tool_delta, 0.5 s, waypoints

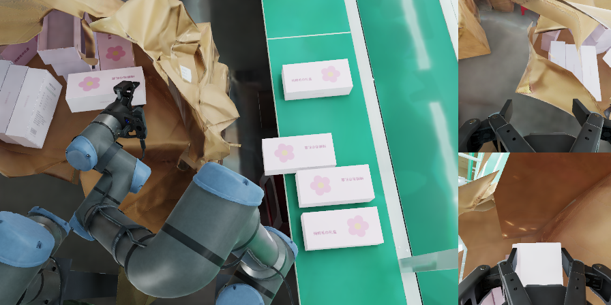R -325 1034 532, 23 56 80, -1 82 -57, 64. L -838 801 401, 2 87 49, 100 2 -7, 87. Camera 1228, -5 95 32, 100 6 0

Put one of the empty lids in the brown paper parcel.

R491520530500500500461 L500500500500500500501
